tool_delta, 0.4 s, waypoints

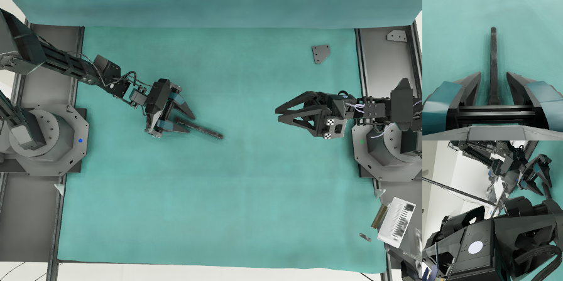R 156 565 180, -100 4 0, 3 75 66, 32. L -64 765 214, 80 51 -32, -37 -2 -93, 38. Camera 784, 0 98 21, 100 0 0

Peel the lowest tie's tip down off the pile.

R499498500501500500499 L500499501500500500499
